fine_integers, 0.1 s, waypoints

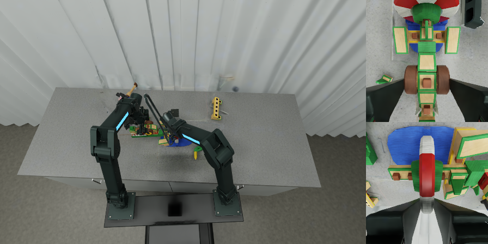R 385 -14 165, 51 0 -86, 0 100 0, 20. L 387 145 182, 0 -26 -97, -100 -1 0, 71. Camera -93 -45 1137, 46 -1 -89, -3 -100 -1
38489,-1442,16500,-35,26021,-11,2002,38720,14509,18182,20920,-20659,2739,7143

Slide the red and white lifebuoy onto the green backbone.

38477,-1407,16502,-17,25999,-9,404,38849,13517,18079,20809,-20789,2813,5658
